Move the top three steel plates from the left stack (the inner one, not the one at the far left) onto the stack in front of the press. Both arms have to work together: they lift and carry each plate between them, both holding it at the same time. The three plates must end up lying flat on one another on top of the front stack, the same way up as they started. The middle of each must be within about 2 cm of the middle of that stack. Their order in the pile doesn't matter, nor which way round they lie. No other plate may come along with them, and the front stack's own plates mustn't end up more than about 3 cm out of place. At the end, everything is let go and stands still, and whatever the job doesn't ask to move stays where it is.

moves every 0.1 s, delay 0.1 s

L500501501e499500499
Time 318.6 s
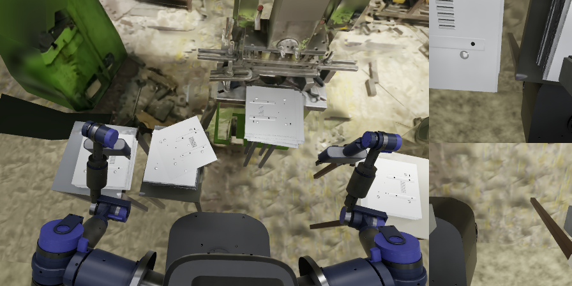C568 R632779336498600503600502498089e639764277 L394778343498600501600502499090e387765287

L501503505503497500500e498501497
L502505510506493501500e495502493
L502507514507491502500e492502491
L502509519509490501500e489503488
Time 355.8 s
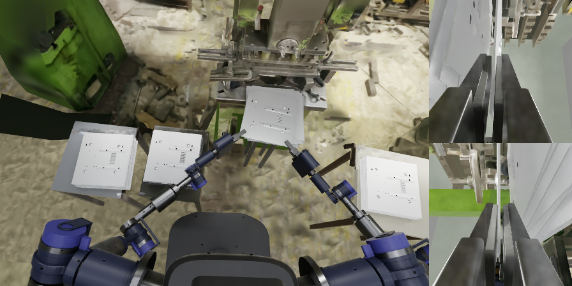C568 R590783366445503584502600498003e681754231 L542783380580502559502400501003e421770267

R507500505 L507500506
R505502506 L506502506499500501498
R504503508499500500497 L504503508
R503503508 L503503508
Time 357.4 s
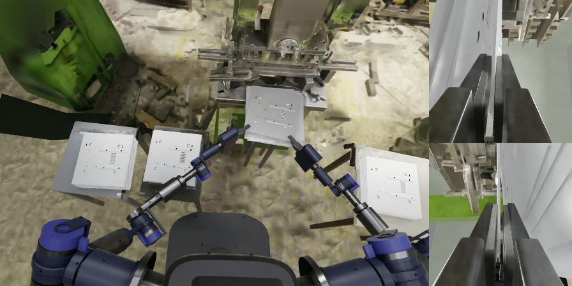C568 R595787374446504584500600495003e682753238 L547787388581505559504400504003e426766276

R501501502 L500501503
R500501502 L500502502
R500501502 L500502502
R501500502 L500501502
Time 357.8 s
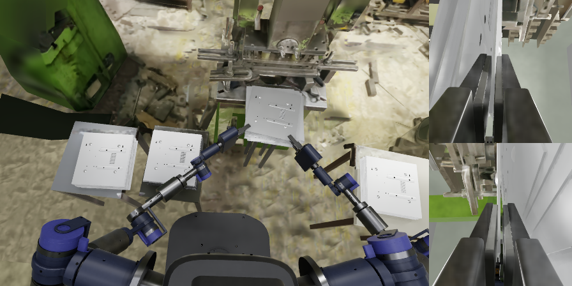C568 R595787375446504584501600495003e682753239 L547787389581505559503400504003e427766277

R501500503 L501501502e496498506
R501501503499500500497 L501501502e496498506
R501501502 L500501503
R501501502 L500501502
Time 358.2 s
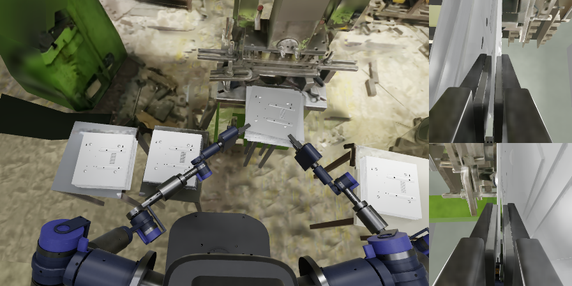C568 R595788376446505584501600495003e682753240 L548788389581505559503400505003e426765279

R501501502 L500501502499500500498
R501501502 L500501502
hold
hold
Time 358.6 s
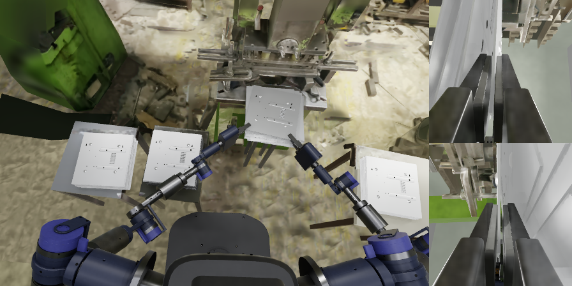C568 R596788376446505584500600495003e683753241 L548788390581506559504400505003e426765280

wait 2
R499496501496500494527 L501496501498500506528
R499492502492500488527 L502492502495500513528
R501494502491499484513 L500495501495501517512
R502500501488499485500 L498501500493501517500
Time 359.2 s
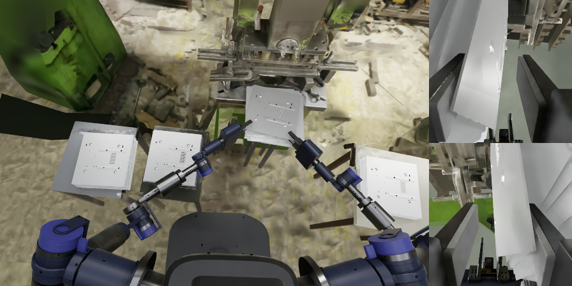C568 R594786377447521582508598480029e691744248 L548785391579522558515402516030e421761288

R503501501488499486500 L498503501492501517500
R503500502488499486500 L498502501492501517500
R505499500491499488500 L496502500494501514500
R506499499493498490500 L494501498496502511500
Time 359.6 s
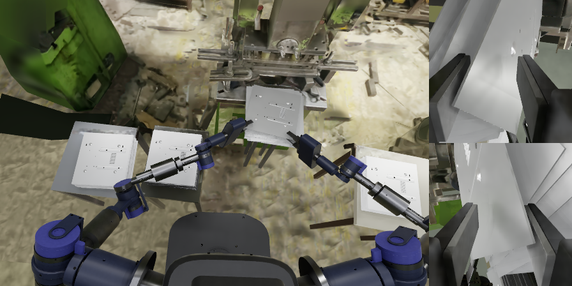C568 R595786376451545575522589461030e700729263 L548785391572545553535411529030e414752304

R507501494497498494500 L492499495499502506500
R509498492502499497500 L489500493
R510502489502498496500 L489502492502501502500
R509501489502498497500 L489501492502501502500
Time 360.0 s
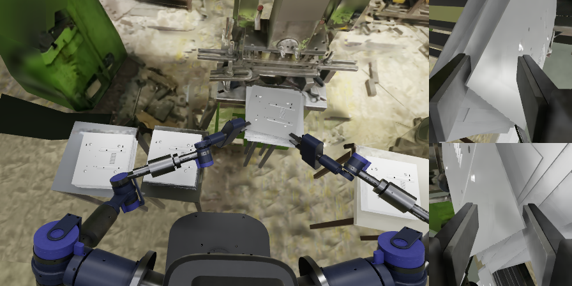C568 R598787372453550573525587457030e703723264 L544786387570550551539414531030e410750308

R509501489502499497500e505499486 L488501492502501502500
R509502489501498497500 L488502492502502502500
R509501489502498497500 L489501492502502502500
R510500489503499497500 L489500492503501501500
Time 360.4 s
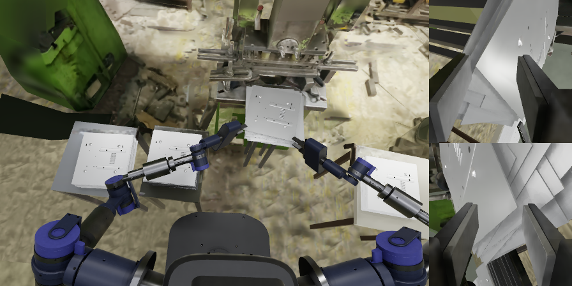C568 R600786368452550573524587457030e705722259 L540786384570550551539414532030e406752306

R508497489504499498500 L491496494504501500500
R505492491505498500500 L493493496505501498500
R505491491506498500500 L495491497506501497500
R505494493506499499500e501504481 L496493497505501499500
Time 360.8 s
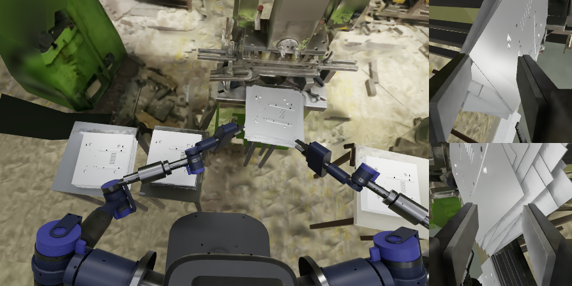C568 R603782364451544575521590461030e707720253 L537783382573544553534410528030e401755302

R503493494504498498500e501503486 L497492498503502500500
R502490495503498498500 L498489500503501501500
R502488497503499498500 L498488500503501501500
R502490497503499498500 L499488499503502501500
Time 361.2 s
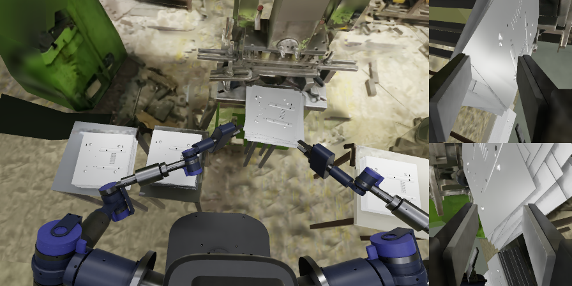C568 R603778361450540576519591465030e708720248 L536778381574542553532409527030e399756301

R502489497502499497500 L499488500503501501500
R502488498502499496500 L499488500503501502500
R501487499502499497500 L499487500502501502500
R501488499502499497500 L499487501
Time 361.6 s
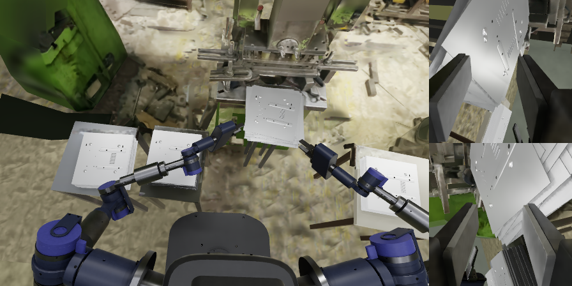C568 R603773360450540577520592465030e709717247 L536773381574541553532409526030e399755302

R502491499502499497500 L500491501503501502500
R502494500502498497500 L500494501503501502500
R501498500502498497500 L499497500502501502500
R501500501502499497500e499504496 L499500500502501502500
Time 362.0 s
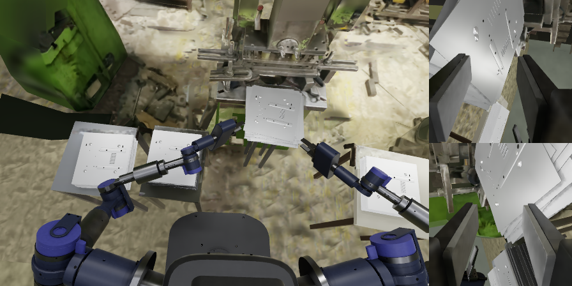C568 R604769360450540577520592465030e710715247 L536770381574541554531409526030e398754303

R501501500502499497500e498505496 L500501500502501502500
R501502499501499497500 L500501500502501502500
R501501500501499497500 L499501501502501502500
R501501501502499497500 L499500501503501502500
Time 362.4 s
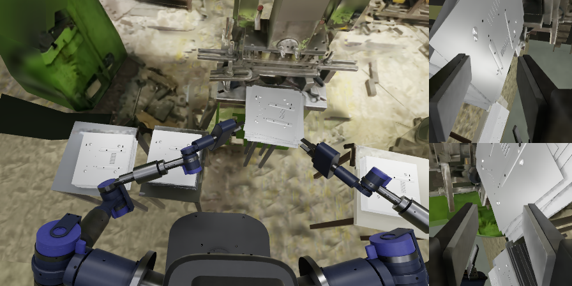C568 R603769360450540577520592465030e710715246 L536770381574541554532409526030e398754303

hold
hold
hold
hold
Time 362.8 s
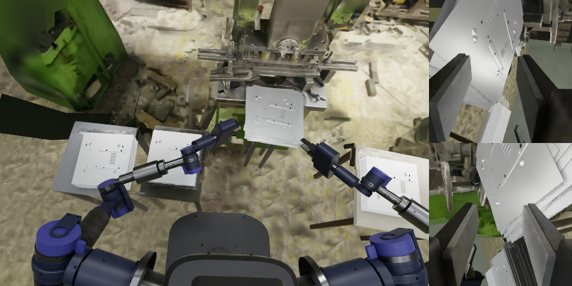C568 R603769360450540577522592467030e710715246 L535769381574541554533409524030e398754303

L499501497500501500500e499501498
L497505491499501498500e495508489
L492511483497500495500e492517476
L485515476496500493500e487524462
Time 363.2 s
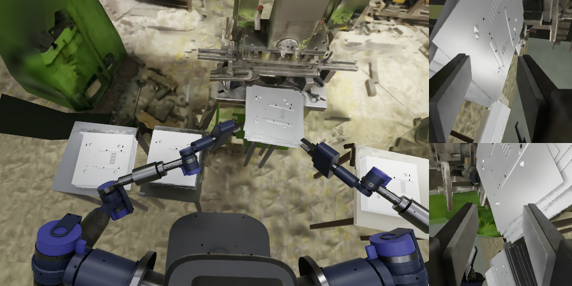C568 R603769360450540577522592467030e710716246 L534771378575539553530408526030e396758296

L478517472497500492500e484527450
L469520470497498491500e481527439
L458521469497495491500e478525429
L446521470498493491500e476520420
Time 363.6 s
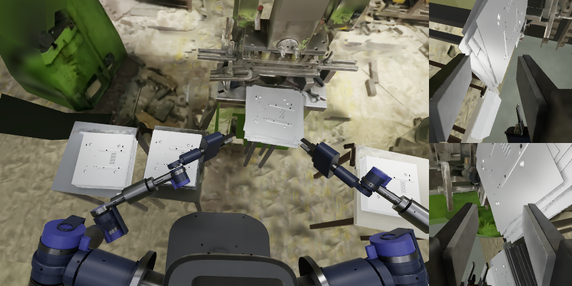C568 R603769360450540577522592467030e710716246 L523777367579532553519406529030e389767277

L434521472499491493500e475512414
L423522473499489495500e475503411
L415521472500488498500e475493410
L410519470501487501500e476484412
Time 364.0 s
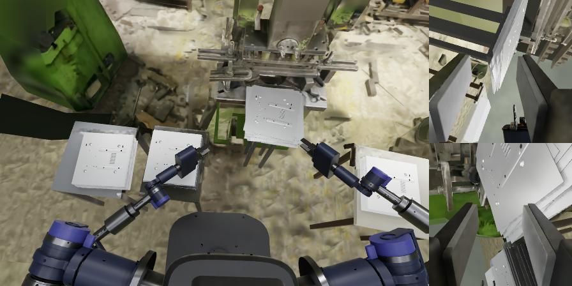C568 R603769360450540577522592467030e710716246 L488785356572525565505405530030e375769237

L408516469502486504500e478476417
L410512469503487506500e481470424
L417508469503489508500e484467434
L427504471502491508500e487467445
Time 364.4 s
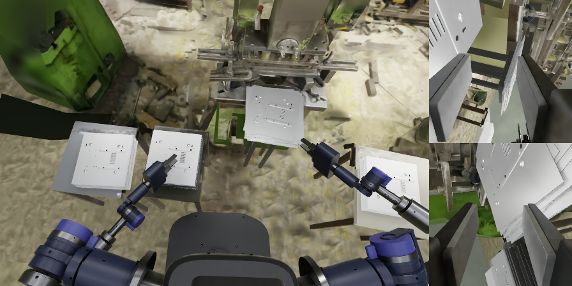C568 R603769360450540577522592467030e710716246 L449789345556526579507404526030e366759206

L441501475502493508500e490470457
L457499481501495505500e493476470
L476499488501497504500e496486483
L491500496e499495494
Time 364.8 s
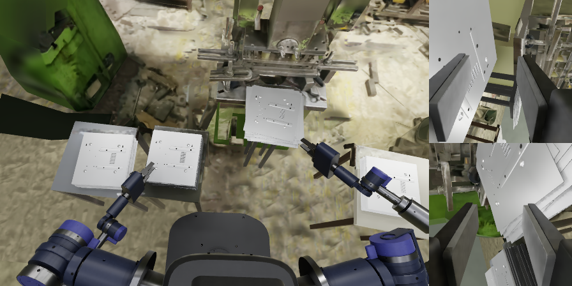C568 R603769360450540577522592467030e710716246 L429789337547528584513404525030e362750191

hold
hold
hold
hold
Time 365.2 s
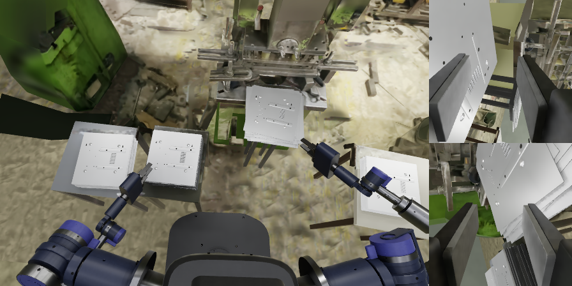C568 R603769360450540577522592467030e710716247 L429789337547528584513404524030e362749190

R498501500e499502501
R492506502e495510502
R484512503501499501500e489523503
R475517504501498502500e482534504
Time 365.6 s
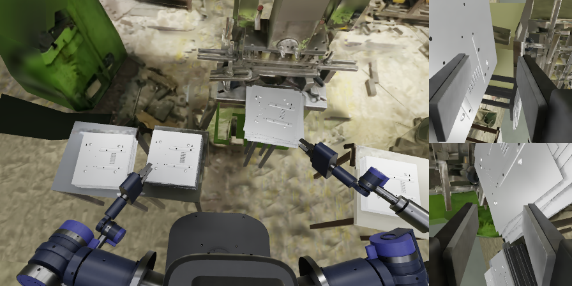C568 R601771361450540577522592467030e708720247 L429789337547528584513404524030e362749190

R465521504501498502500e475543505
R455525503501498503500e467550506
R445528501501497503500e459554505
R435529498501497503500e450555504
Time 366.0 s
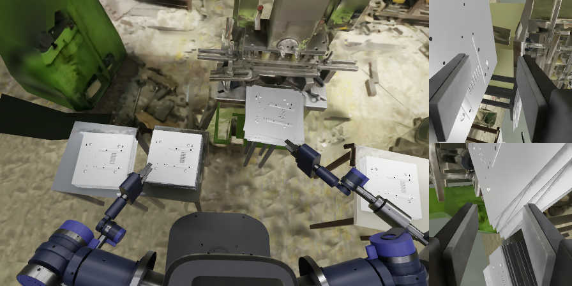C568 R582783363446536576521593470030e693741249 L429789337546528584513404524030e362749190

R426528493501496503500e443555502
R418526488501495503500e436551499
R410522482500494503500e430547498
R404516477500493502500e426541496
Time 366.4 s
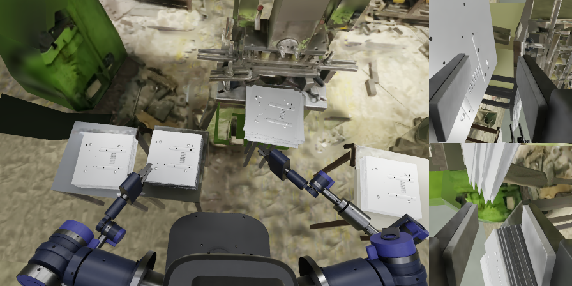C568 R548794360439533572521594474030e667762250 L429789337546528584513404524030e362749190

R402508472500493503500e424534493
R402501467501493503500e425526491
R404496464502492502500e427519490
R410490463502492501500e432512489
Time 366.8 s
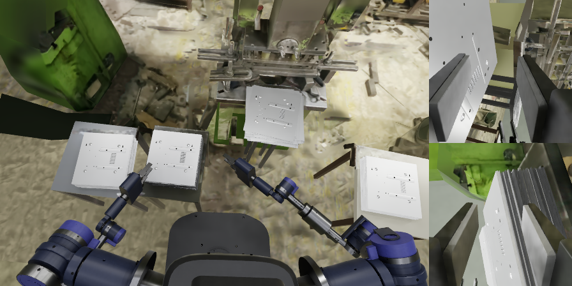C568 R511797350432531567521595477030e639773249 L429789337546528584513404524030e362749190

R419485464501493502500e438506488
R430483466502493502500e447502489
R444483471502495502500e458500491
R460486478501496501500e469498493
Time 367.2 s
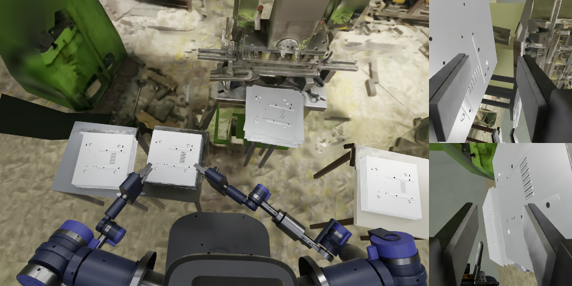C568 R476791335425528560522596483030e614776245 L429789337546528584513404524030e362749190

R477491487e482499496
R491496496e493499499
hold
hold
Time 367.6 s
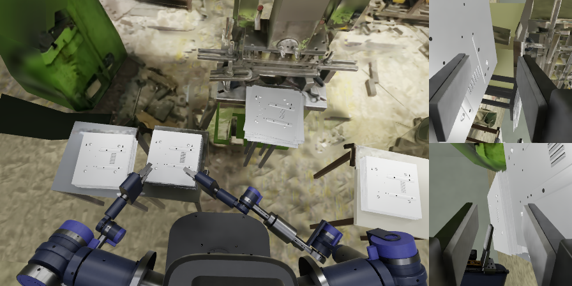C568 R470788332423527558522596484030e607776243 L429789337546528584513404524030e362749190

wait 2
R500506500 L500506500
R500512500500502500500 L500512500
R500514501 L500513500
R500514499500502500500 L500512501
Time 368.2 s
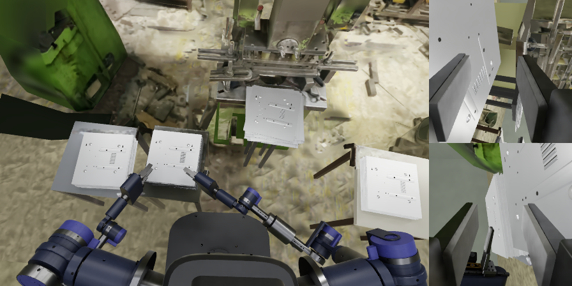C568 R470792332424527559522596483030e606776241 L429793337547528584514404524030e362749190

R500513500 L500513501
R499514499500502500500 L500513500
R500514500 L500513500
R500513499499502500500 L500512500
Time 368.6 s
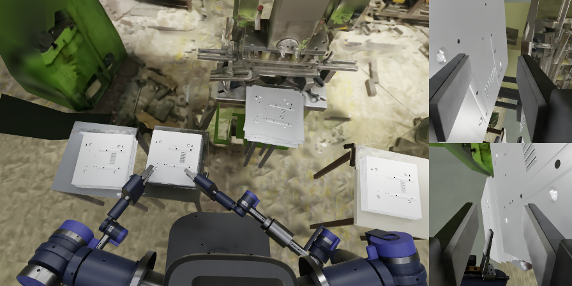C568 R470798332426527562521596483030e604775238 L429798337547528584514404524030e363750192

R500513501 L499512500
R499513500500501501500 L500512501
R500510500 L500509501
R500506499 L500506500
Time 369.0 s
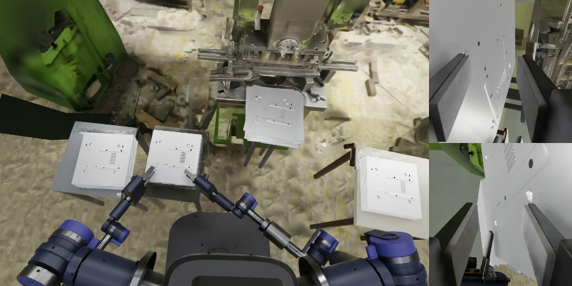C568 R470803332427527563521596483030e602775236 L429803337547528584514404524030e364752193

R500505500 L500505500
R500506500 L500505500
R500504497 L500504497
R501503494 L501503493
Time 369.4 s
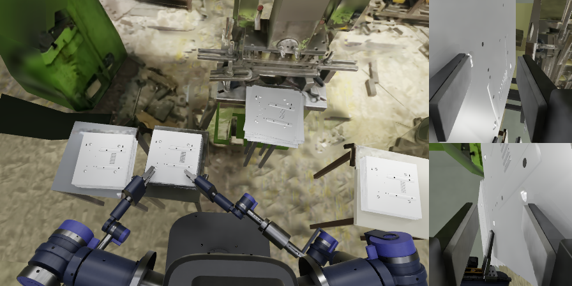C568 R470804332427525563519597484030e602775235 L429804338547526584513404523030e365752192

R502503490 L502502491
R502503489 L501502490
R502502489 L501502489
R502502489 L502502489
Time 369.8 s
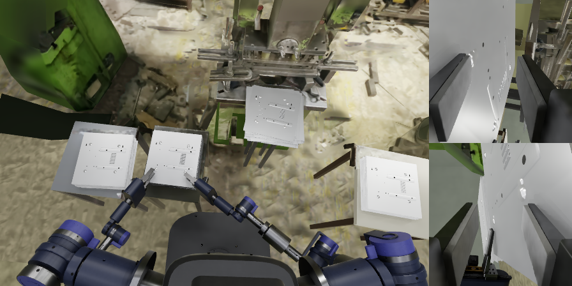C568 R470804328427525563519597484030e602775231 L429804334546526585513403523030e365750190

R502502489 L502502489
R502502489 L501501489
R502502489 L501502489
R502502490 L502502489
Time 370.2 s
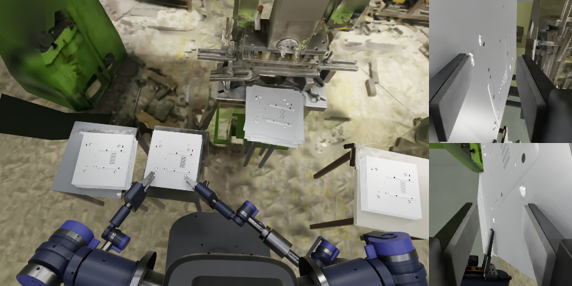C568 R470804324427525563519597484030e602775227 L429804330546526585513403523030e366748186

R502503489 L502502489
R502502489 L501502489
R502502489 L501501489
R502502489 L502501489
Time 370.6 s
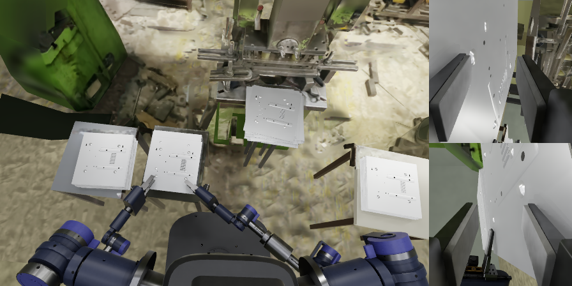C568 R471804319427525563519597484030e602774222 L430804325546526585513403523029e367746183

R502499491 L501499491
R501496493 L501496493
R502494495 L499494495500501500500
R502491497 L498493497501502500500
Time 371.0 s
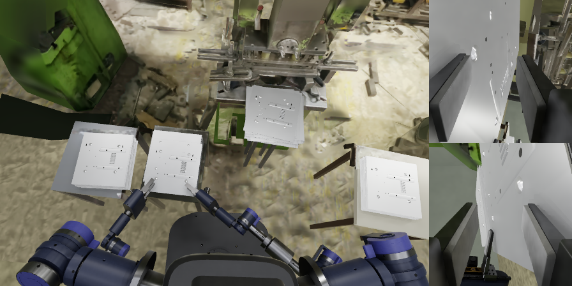C568 R471803316427526563520596483030e603774219 L430803322547527584513404524029e367743181

R505495495502500502500 L494496495502504499500
R508499491503500503500 L491499492503505498500
R509502490502500502500 L490501491503506498500e477492507
R509501490502499503500 L490501491503506498500e478493508
